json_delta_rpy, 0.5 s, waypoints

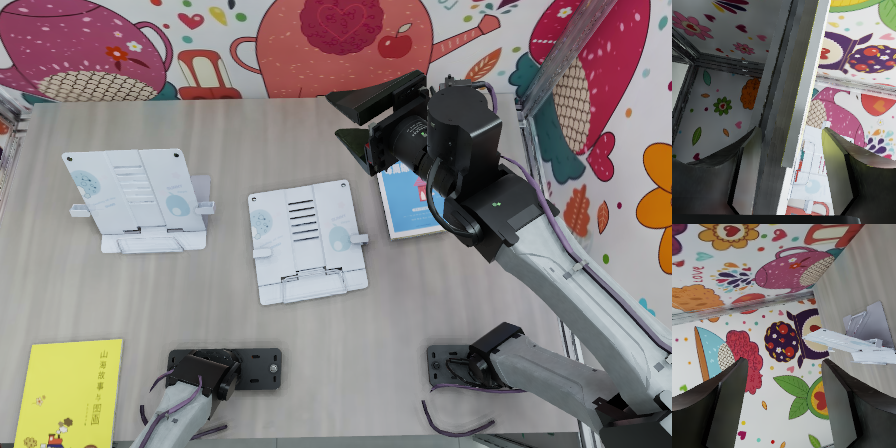R 317 17 320, 78 55 -28, -24 -16 -96, 60. L -141 432 -1, 47 85 -24, 7 23 97, 50. Camera -23 28 810, 35 0 -94, -2 -100 -1

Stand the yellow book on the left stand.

{"left": {"position": {"x": -2.9, "y": 13.8, "z": 7.4}, "rotation": {"roll": 2.2, "pitch": 1.5, "yaw": 2.2}}}
